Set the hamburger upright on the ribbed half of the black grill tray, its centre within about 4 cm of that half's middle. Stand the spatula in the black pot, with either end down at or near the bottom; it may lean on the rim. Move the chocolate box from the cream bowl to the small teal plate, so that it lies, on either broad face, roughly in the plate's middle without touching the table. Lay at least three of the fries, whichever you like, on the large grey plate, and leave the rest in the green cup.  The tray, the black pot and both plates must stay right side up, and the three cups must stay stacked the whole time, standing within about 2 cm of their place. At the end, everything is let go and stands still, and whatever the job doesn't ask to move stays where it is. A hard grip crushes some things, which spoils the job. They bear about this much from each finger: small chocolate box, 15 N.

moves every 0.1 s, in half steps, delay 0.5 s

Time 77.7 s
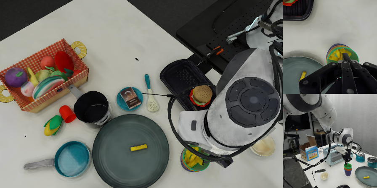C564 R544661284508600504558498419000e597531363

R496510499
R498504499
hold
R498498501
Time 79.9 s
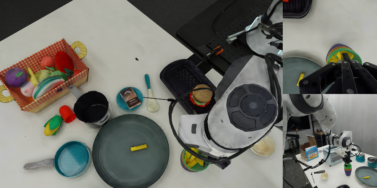C564 R544668284506600503559499419000e595533361

R487506503499446498500
R487506503499444498500
R487506503499442498500
R487506503499442498500
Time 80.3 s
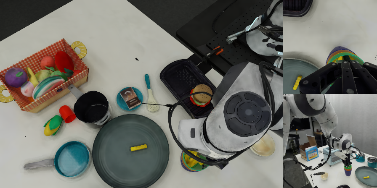C564 R544672284505600505566500425000e594534359

R487506501499442498500
R487506501499442498500
R487506501499442496500
R486506498499440496500
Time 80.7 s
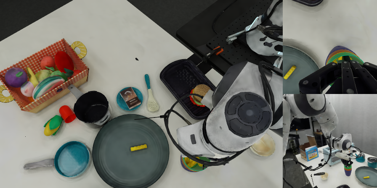C564 R542672285503600506584501445000e593534359

R486508498499440498500
R485508496501442498500
R485508494499442498500
R486506492499442496500
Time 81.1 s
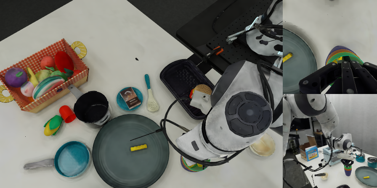C564 R541672286501600506596501471000e592534360

R484506491499442496500
R482506491499442498500
R480506488499442498500
R481506487499442498500
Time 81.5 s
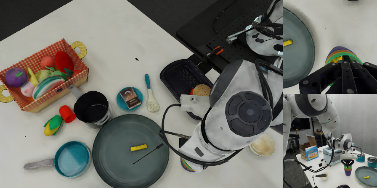C564 R540672286499600507600501499000e591534361

R481506485499442498500
R480506482497442497500
R480506482497442495500
R480506482497444495500
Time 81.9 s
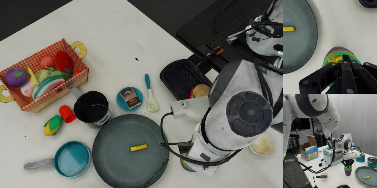C564 R539672286497600507596500527000e590535361

R480506482499456498500
R482506481499466498500
R486506482497478497500
R488506484497486497500
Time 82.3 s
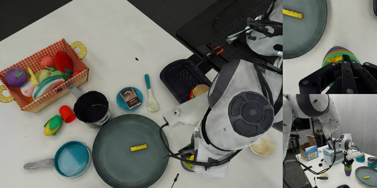C564 R538672286496600507585500553000e589535362

R488494484497492497500
R489484487497494497500
R490482483499486498500
R492480483500478500500
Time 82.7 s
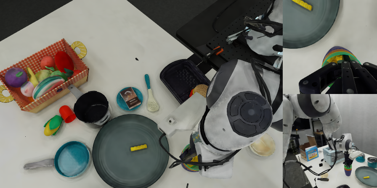C564 R537672285495600506574499567000e588535362

R493484486504468501500
R495488486505458503500
R495490488507454504500
R495492486507454504500
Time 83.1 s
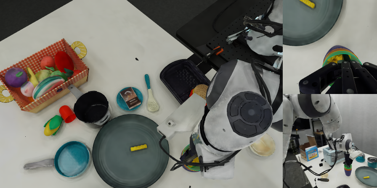C564 R537672285495600506572500569000e588535362

R497494489505462503500
R496494491503472503500
R496496493502482501500
R495496495502488499500
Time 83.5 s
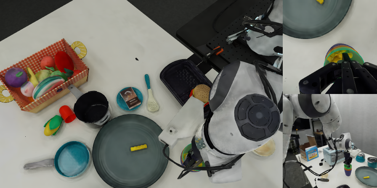C564 R537671283491599506559501581000e589535362

R495496495501492498500
R495496495
R495496495
R495496495
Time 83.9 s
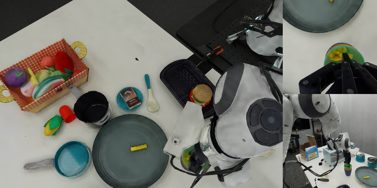C564 R537670282488599506546500589000e589535362

R495498497
R496498499
R498502499
R500502500
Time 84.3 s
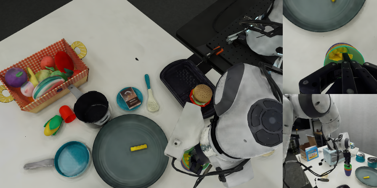C564 R537670282487599506544500590000e589535362

hold
R501504498
R501504498
R501504498
